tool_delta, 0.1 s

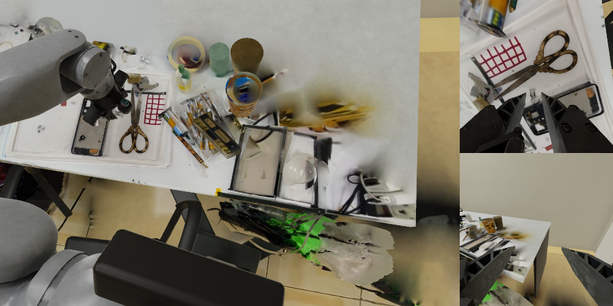R 515 641 -5, -17 27 95, 98 0 17, 78. L -284 829 332, 0 100 0, -50 0 -86, 26. Camera 864, 0 97 26, 100 0 0

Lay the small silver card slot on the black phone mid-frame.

L499498500500500500500
